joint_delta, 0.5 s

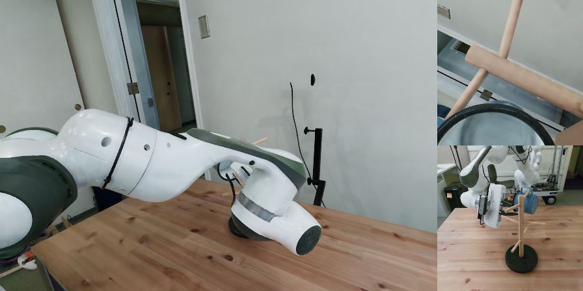R joints -47 24 15 -104 88 92 -19, 664 -132 224, 55 84 4, 39 -21 -90, 8. Camera 64 -542 542, 76 59 -28, 58 -80 -12

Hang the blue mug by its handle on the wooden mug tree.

R509507498513485516519492
